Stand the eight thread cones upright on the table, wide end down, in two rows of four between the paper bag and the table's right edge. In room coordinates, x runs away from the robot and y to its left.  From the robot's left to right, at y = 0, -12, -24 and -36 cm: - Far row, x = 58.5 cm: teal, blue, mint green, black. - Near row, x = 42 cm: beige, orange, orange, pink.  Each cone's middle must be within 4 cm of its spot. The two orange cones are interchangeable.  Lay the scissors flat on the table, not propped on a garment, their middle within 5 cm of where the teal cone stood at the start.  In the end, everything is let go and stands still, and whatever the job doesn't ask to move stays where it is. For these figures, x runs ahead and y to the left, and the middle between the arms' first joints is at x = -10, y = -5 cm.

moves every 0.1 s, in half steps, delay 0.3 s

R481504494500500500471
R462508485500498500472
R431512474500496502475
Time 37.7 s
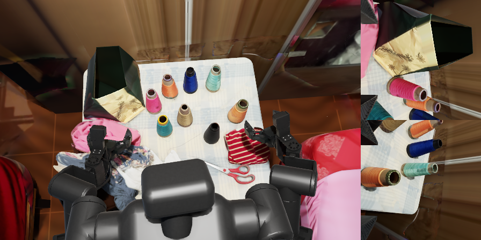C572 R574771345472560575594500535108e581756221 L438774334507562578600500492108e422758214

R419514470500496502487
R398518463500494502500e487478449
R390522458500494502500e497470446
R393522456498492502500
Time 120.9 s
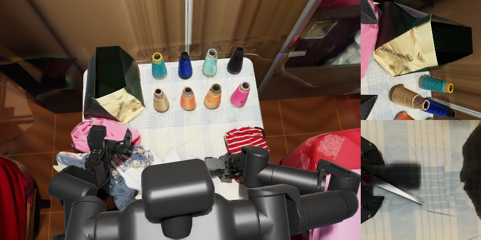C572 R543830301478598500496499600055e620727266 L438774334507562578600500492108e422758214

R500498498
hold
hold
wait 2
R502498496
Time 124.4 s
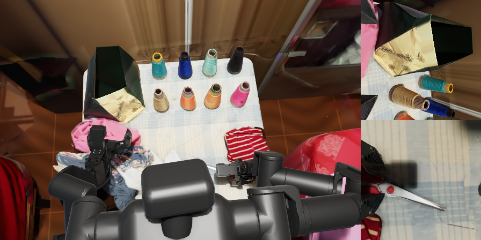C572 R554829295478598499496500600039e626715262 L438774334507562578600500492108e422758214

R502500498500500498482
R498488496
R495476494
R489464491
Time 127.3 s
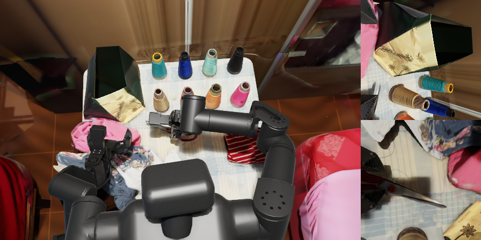C572 R490817340478598502505500600032e572729312 L438774334507562578600500492108e422758214

R492534501
R498520498
R500508496
hold
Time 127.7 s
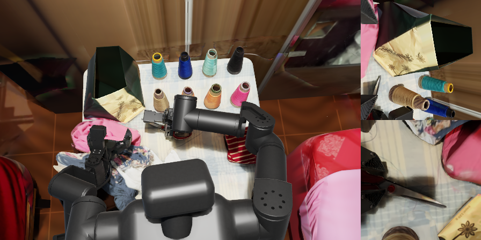C572 R485826344478598502507500600032e564731312 L438774334507562578600500492108e422758214

hold
hold
R500502498500500500522
R500502498500500500522
R500500498500500500519
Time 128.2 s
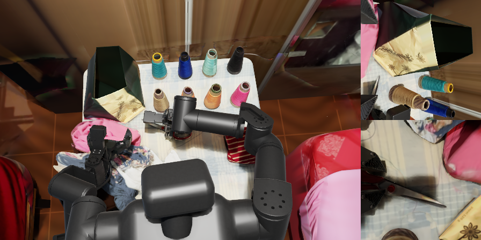C572 R485828344479598502507500600032e563732312 L438774334507562578600500492108e422758214

R498500500500500500508
R504478500
R510458499
R530434497503506508500
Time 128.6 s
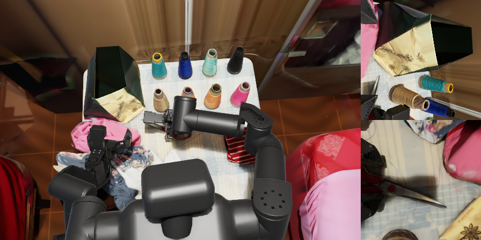C572 R485828344479598501507500600051e563732312 L438774334507562578600500492108e422758214

R548424493505510516500
R575422485506520524500
R588420478509526531500
R600424472509528533500
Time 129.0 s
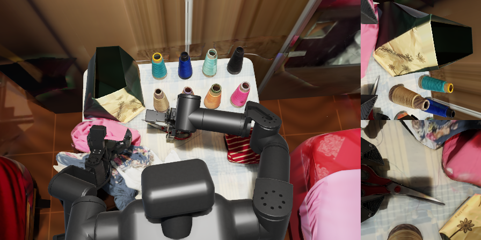C572 R487821343477597502508499600052e568730312 L438774334507562578600500492108e422758214

R604426470509528533500e660468382
R604430472509528531500e649436375
R608432476509528529500
R598442475506524526500
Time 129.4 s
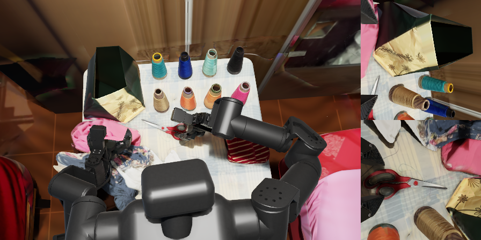C572 R505802339457589515526496596052e600729294 L438774334507562578600500492108e422758214

R592454473506522522500
R574466475504518518500
R564478476501514512500
R537492484501506506500
